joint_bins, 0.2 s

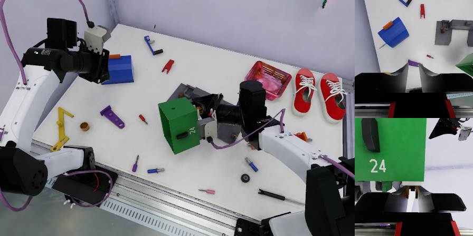R joints 33 85 47 12 -54 -92, 278 21 186, -1 96 -26, 33 25 91, 21. L joints 14 58 61 -49 16 16, 268 330 219, 72 -12 -68, -16 -99 0, 30. Camera -153 -67 800, 50 17 -85, 33 -94 1

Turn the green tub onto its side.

125 147 110 180 114 128 0 128 128 128 128 128 128 86
